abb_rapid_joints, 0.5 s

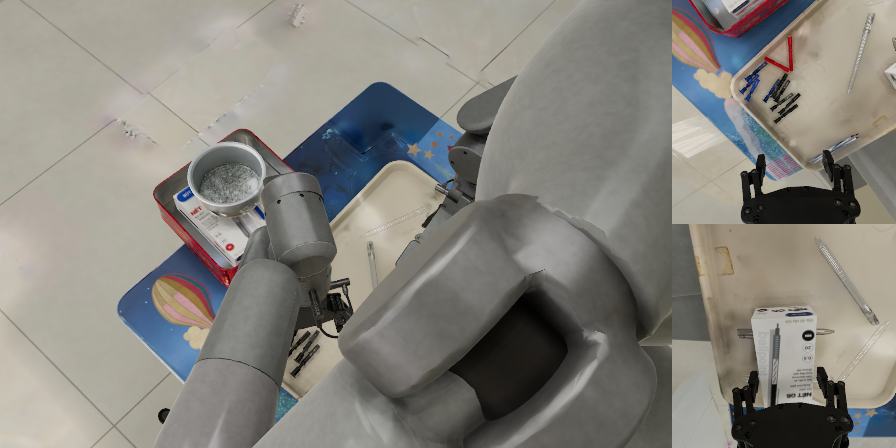R joints 7 36 -65 -102 -44 50 60, 187 -128 57, 0 -1 -100, 99 13 0, 70. L joints -20 41 65 -111 -110 61 73, 229 135 138, 0 0 -100, -53 -85 0, 70. Camera -33 368 1003, 34 -37 -86, -73 -68 0
T_ROB_R: MoveAbsJ [7.3,36.0,-65.2,-101.7,-43.6,50.4,60.3], vmax, fine, tool0;
T_ROB_R: g_MoveTo 70.4;
T_ROB_L: MoveAbsJ [-20.0,40.8,64.9,-110.5,-110.0,61.2,73.1], vmax, fine, tool0;
T_ROB_L: g_MoveTo 70.4;

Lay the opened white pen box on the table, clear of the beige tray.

T_ROB_R: MoveAbsJ [6.6,34.8,-64.8,-99.1,-43.0,49.0,58.5], vmax, fine, tool0;
